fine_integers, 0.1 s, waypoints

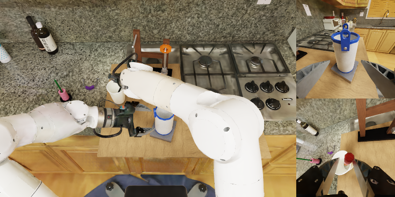R 572 145 170, 61 31 -73, 3 -93 -37, 37. L 405 22 130, 18 -89 -42, -98 -20 1, 84. Camera -3 -2 877, 57 4 -82, 3 -100 -3
57249,14507,16965,-26207,1382,-9054,3655,40505,2162,13030,17030,-13800,10782,8365

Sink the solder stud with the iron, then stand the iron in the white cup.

57230,14392,17177,-26275,1370,-9029,3694,40570,2174,13030,17014,-13857,10754,8478
